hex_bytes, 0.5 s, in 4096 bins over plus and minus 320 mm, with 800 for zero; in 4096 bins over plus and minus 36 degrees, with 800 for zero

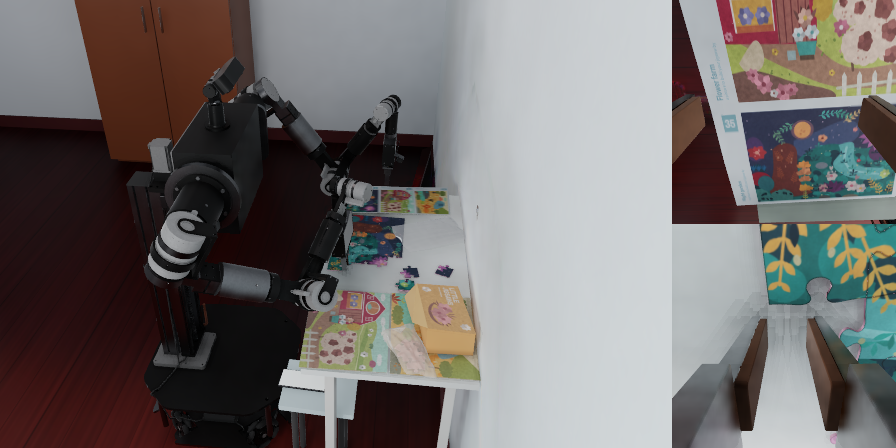R 29 1231 1570, 9 100 -1, 19 -1 98, 18. L 192 1165 2018, -2 100 -1, -13 -1 -99, 74. Camera 1255, 0 56 83, 100 0 0

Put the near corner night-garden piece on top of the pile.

8068018207FF7FE7F9C07800800800800800800000
